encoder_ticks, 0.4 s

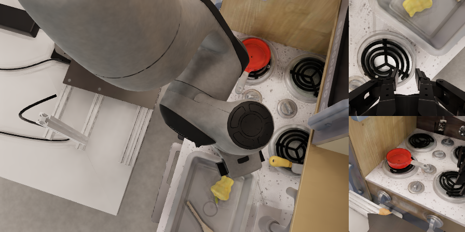R joints -88 16 54 -158 -25 160 -3, 321 -146 129, -5 12 -99, -80 -60 -3, 30. Camera 261 -302 909, -7 21 -98, 95 31 0
1044,2225,2661,246,1764,3864,2014,30

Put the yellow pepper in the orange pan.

1018,2317,2584,322,1905,3897,2202,37
